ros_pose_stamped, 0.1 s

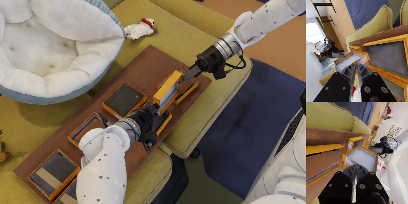R 419 -230 126, 36 85 -39, -28 50 82, 0. L 423 -76 125, 6 -86 -50, 38 48 -79, 0. Camera 114 362 974, 32 -45 -83, -81 -59 0
right_pose: {position: {x: 0.4190, y: -0.2302, z: 0.1259}, orientation: {x: -0.029, y: 0.833, z: 0.501, w: 0.234}}
right_gripper: {position: 0.0000}
left_pose: {position: {x: 0.4233, y: -0.0763, z: 0.1248}, orientation: {x: 0.152, y: 0.853, z: -0.485, w: 0.120}}
left_gripper: {position: 0.0000}

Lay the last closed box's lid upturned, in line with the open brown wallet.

right_pose: {position: {x: 0.4202, y: -0.2069, z: 0.1278}, orientation: {x: 0.016, y: 0.832, z: 0.517, w: 0.202}}
left_pose: {position: {x: 0.4238, y: -0.0618, z: 0.1288}, orientation: {x: 0.105, y: 0.857, z: -0.495, w: 0.093}}
